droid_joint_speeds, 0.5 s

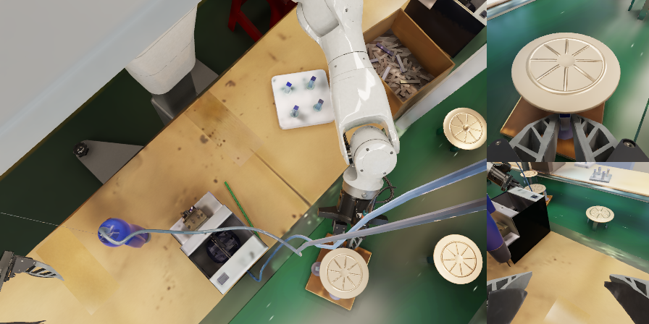R joints -148 -44 169 -101 34 27 79, 255 -498 217, 68 43 -60, 52 -85 -2, 79. L joints 33 -68 -26 -64 -41 35 -23, 605 -22 39, 44 -60 -67, -80 -59 0, 10. Camera 457 -199 968, -17 17 -97, 72 70 0

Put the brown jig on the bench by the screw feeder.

[0.00, 0.00, 0.00, 0.00, 0.00, 0.00, 0.00, 0.00, -0.01, 0.08, -0.05, -0.18, -0.04, 0.13, 0.03, 1.00]
